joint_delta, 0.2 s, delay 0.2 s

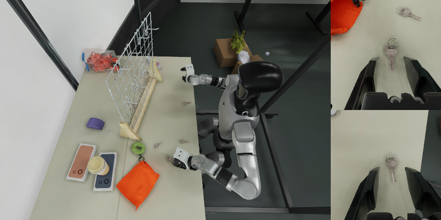R joints 2 -35 -11 -20 81 20 -86, 221 -365 41, 28 -71 -64, -93 -36 -1, 36. L joints 10 77 -7 -35 -76 30 17, 253 193 41, 67 -22 -71, -32 -95 -1, 37. Camera 276 420 885, 6 -52 -85, -99 -11 0

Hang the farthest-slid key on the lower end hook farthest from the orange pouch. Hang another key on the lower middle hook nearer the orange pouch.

R524474500551492515603501 L419436421530527527551501
